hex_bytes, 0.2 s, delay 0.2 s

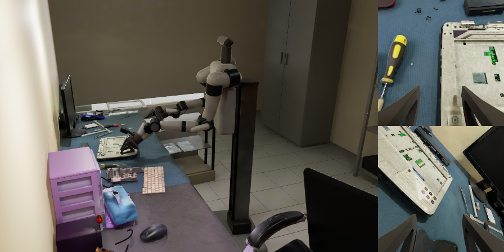R -265 702 2019, -89 31 -33, -45 -67 58, 51. L -377 776 1718, -78 60 -15, -19 1 98, 46. Base. Camera 836, 0 34 94, 100 0 0

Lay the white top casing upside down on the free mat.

80080080080080080070D7A185F8527E07E78027D2800800800
